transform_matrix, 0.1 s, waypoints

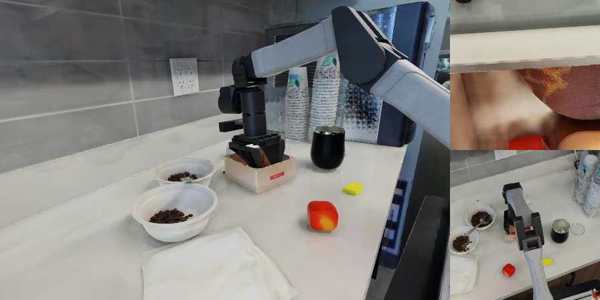R 418 8 36, -10 2 -99, -25 -97 1, 52. Camera 103 481 280, 66 -68 -31, -72 -69 -4
matrix: 0.962 -0.252 -0.101 0.418 -0.251 -0.968 0.018 0.008 -0.103 0.009 -0.995 0.036; gripper: 0.052

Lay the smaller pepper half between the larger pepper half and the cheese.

matrix: 0.965 -0.248 -0.087 0.418 -0.248 -0.969 0.010 0.008 -0.087 0.012 -0.996 0.036; gripper: 0.036
